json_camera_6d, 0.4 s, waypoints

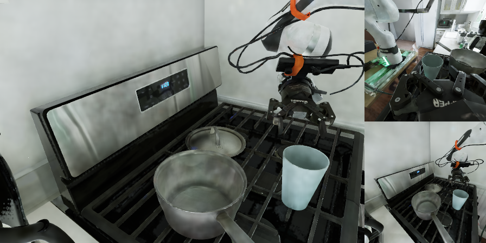R 275 28 549, -22 71 -67, -97 -9 22, 87. Camera 502, -4 -88 -47
{"arm": {"position": [0.275, 0.028, 0.549], "rotation": [-0.103, -0.695, -0.711, -0.971, -0.085, 0.223], "gripper": 0.087}}

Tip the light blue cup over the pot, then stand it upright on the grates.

{"arm": {"position": [0.273, 0.029, 0.547], "rotation": [-0.109, -0.699, -0.707, -0.970, -0.080, 0.229], "gripper": 0.087}}
